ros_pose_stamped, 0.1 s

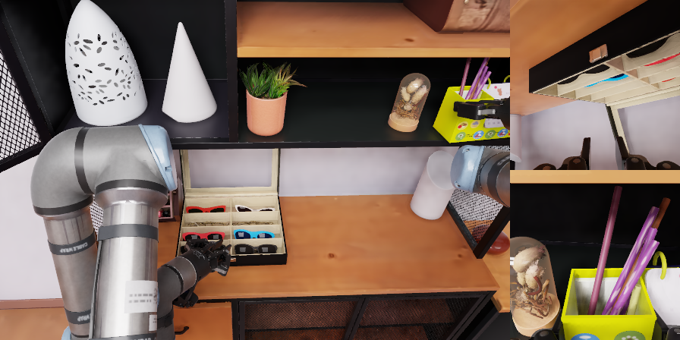R 553 -504 558, 90 13 -41, 14 -99 0, 70. L 497 47 157, 75 -51 -42, 60 80 10, 26. Camera -111 2 947, 76 -4 -65, -4 -100 2
right_pose: {position: {x: 0.5530, y: -0.5041, z: 0.5581}, orientation: {x: -0.838, y: -0.059, z: -0.542, w: 0.038}}
right_gripper: {position: 0.0702}
left_pose: {position: {x: 0.4973, y: 0.0471, z: 0.1574}, orientation: {x: 0.292, y: 0.791, z: -0.129, w: 0.522}}
left_gripper: {position: 0.0256}

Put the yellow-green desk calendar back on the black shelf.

right_pose: {position: {x: 0.5876, y: -0.4995, z: 0.5568}, orientation: {x: -0.836, y: -0.059, z: -0.544, w: 0.038}}
right_gripper: {position: 0.0295}
left_pose: {position: {x: 0.4973, y: 0.0472, z: 0.1573}, orientation: {x: 0.293, y: 0.791, z: -0.128, w: 0.522}}
left_gripper: {position: 0.0258}
